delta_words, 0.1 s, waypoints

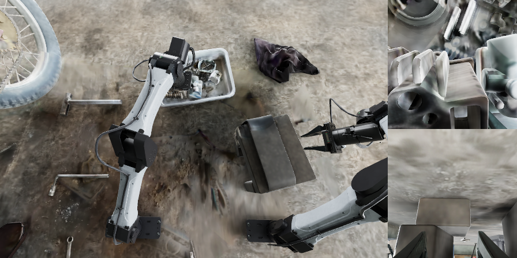R 389 649 144, -64 77 0, 5 5 -100, 43. L -85 641 396, 2 94 33, 99 2 -12, 39. Camera 726, -4 95 30, 100 5 0

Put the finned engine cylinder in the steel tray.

R left 5 down 15 near 2 tipnear 3 cw 4 tipleft 4 close 1 L left 1 down 21 away 5 tipnear 2 tipright 1 close 39
